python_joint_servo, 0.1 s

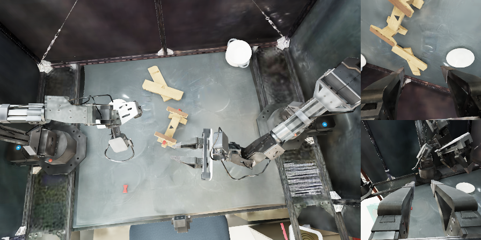R joints 31 -3 39 55 -54 -31, -108 -9 283, 17 98 3, 97 -17 -16, 26. L joints -3 -15 27 20 64 73, 55 131 206, 28 -30 -91, -11 93 -34, 62. Camera -222 -22 923, 31 -2 -95, -10 -99 -2
right.servo_j([0.545, -0.048, 0.682, 0.957, -0.941, -0.547])
right.gripper.move(0.026)
left.servo_j([-0.047, -0.268, 0.467, 0.349, 1.110, 1.266])
left.gripper.move(0.062)

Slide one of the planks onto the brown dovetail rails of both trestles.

left.servo_j([0.083, -0.283, 0.448, 0.262, 1.104, 1.240])
left.gripper.move(0.063)
